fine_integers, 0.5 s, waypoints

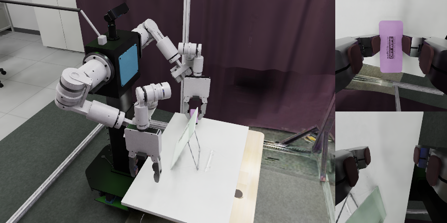R 361 -437 105, 1 0 -100, -100 -1 -1, 101. L 432 160 62, 1 -8 -100, -97 -24 1, 45. Camera 787 -1302 1131, -28 78 -56, 94 34 0
36117,-43704,10507,-22300,22098,-110,10100,43172,16035,6162,24336,-18997,890,4523

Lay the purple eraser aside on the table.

36100,-43719,10513,-22277,22129,-112,10100,43584,17310,5613,24633,-18725,836,4446
